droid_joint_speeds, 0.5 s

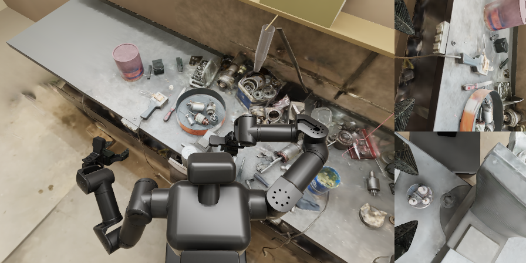R joints -94 -45 104 -127 -66 62 14, 335 -85 66, 1 26 -97, 100 0 1, 75. L joints 18 21 46 -132 -4 54 -69, 379 448 142, 76 -30 -58, -37 -93 -2, 95. Camera -191 18 1293, 49 2 -87, 1 -100 -2

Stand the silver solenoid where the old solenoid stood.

[0.09, 0.04, 0.06, 0.07, 0.09, -0.07, -0.03, 0.24, 0.00, 0.00, 0.00, 0.00, 0.00, 0.00, 0.00, 0.00]
